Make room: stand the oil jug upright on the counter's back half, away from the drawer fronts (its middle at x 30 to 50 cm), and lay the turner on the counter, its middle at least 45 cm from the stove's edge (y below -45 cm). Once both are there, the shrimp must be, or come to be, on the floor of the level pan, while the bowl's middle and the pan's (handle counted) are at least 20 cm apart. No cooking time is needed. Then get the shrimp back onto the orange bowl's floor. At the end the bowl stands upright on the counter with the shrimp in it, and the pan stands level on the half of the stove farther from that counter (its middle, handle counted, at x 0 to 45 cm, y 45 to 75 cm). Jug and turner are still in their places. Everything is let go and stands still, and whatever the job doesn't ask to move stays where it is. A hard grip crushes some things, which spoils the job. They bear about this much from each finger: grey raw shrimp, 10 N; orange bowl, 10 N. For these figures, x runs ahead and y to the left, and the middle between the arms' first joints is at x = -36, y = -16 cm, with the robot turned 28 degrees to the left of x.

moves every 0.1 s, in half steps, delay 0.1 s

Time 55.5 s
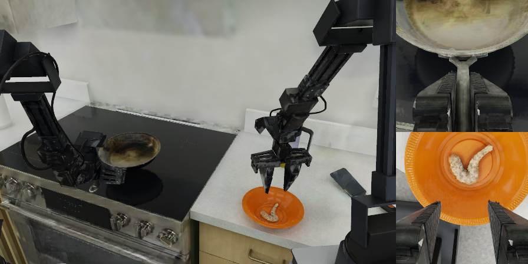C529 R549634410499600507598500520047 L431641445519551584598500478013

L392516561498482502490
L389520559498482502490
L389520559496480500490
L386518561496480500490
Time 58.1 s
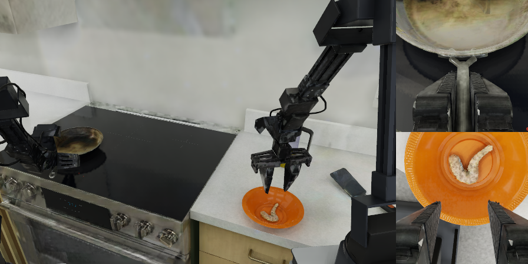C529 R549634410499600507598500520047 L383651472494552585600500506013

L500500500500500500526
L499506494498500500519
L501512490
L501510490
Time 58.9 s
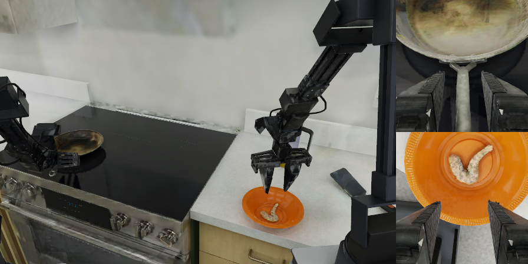C529 R549634410499600507598500520047 L383651472495551586600500506037

L502438476
L500418472
L499410470
L497412470
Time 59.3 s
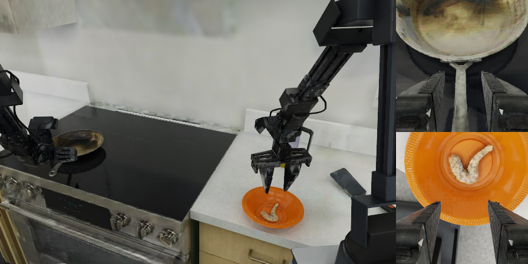C529 R549634410499600507598500520047 L384641468495552585600500506037

L498434474
L498454480
L499474490
L496486496
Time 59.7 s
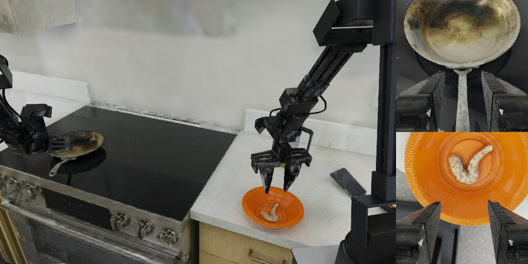C529 R549634410499600507598500520047 L384631464495551586600501506037

L498494498
L498496498
L498496498
L498494500
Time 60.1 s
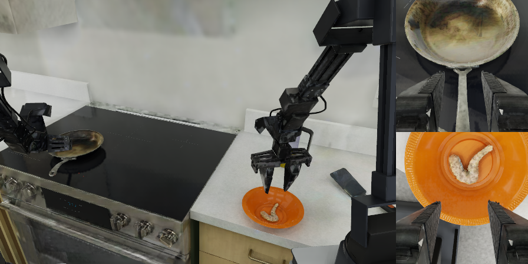C529 R549634410499600507598500520047 L384630463495552586600501506037

L498496500
L498496502
hold
hold
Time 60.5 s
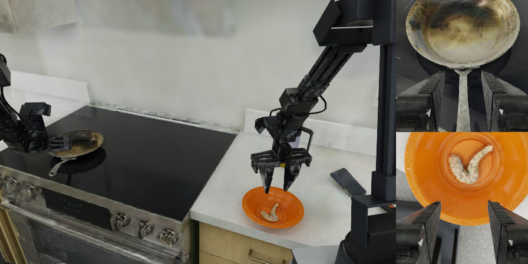C529 R549634410499600507598500520047 L384630463495551586600500506037

hold
hold
hold
hold
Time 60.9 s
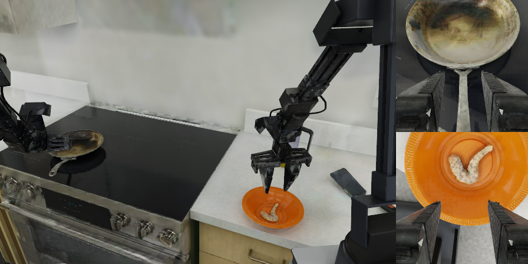C529 R549634410499600507598500520047 L384630463495551586600500506037

hold
hold
hold
hold
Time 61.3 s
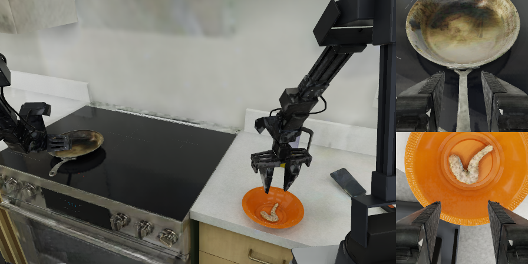C529 R549634410499600507598500520047 L384630463495551586600500506037

hold
hold
hold
hold
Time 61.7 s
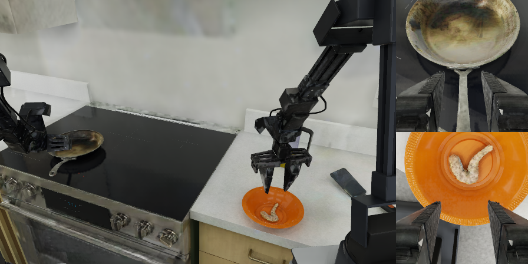C529 R549634410499600507598500520047 L384630463495551586600500506037

hold
hold
hold
hold
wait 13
done
